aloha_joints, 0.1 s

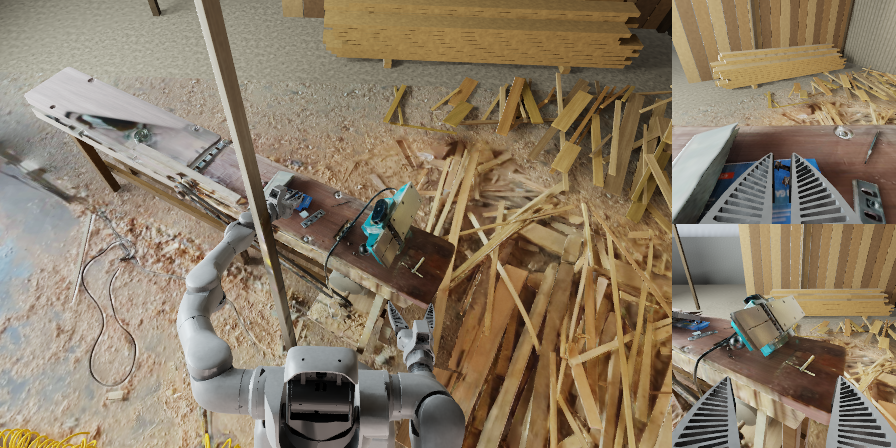R joints -128 4 7 -163 5 -18 5, 332 -262 152, 92 -2 -39, -2 -100 0, 119. L joints -11 31 82 -45 -71 4 -12, 838 134 52, 78 -42 -47, -47 -88 0, 19. Camera -161 -19 1346, 55 0 -83, 2 -100 2
[-0.184, 0.544, 1.435, -0.793, -1.240, 0.077, -0.202, 0.15, -2.237, 0.068, 0.128, -2.843, 0.079, -0.306, 0.093, 0.99]

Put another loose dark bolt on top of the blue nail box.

[-0.182, 0.550, 1.435, -0.805, -1.240, 0.078, -0.198, 0.28, -2.237, 0.068, 0.128, -2.843, 0.079, -0.306, 0.093, 0.99]
